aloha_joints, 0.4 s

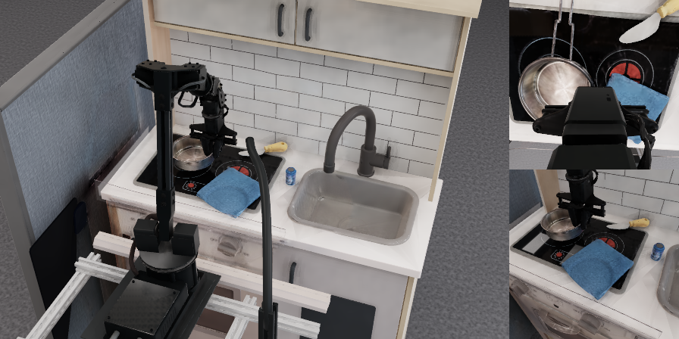R joints 10 19 17 4 52 3, 330 63 57, 2 1 -100, 8 -100 -1, 6. Camera -728 -428 930, 73 28 -62, 35 -94 0
[0.182, 0.329, 0.293, 0.076, 0.903, 0.051, 0.13]

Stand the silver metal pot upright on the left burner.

[0.241, 0.403, 0.291, 0.067, 0.832, 0.104, 0.00]
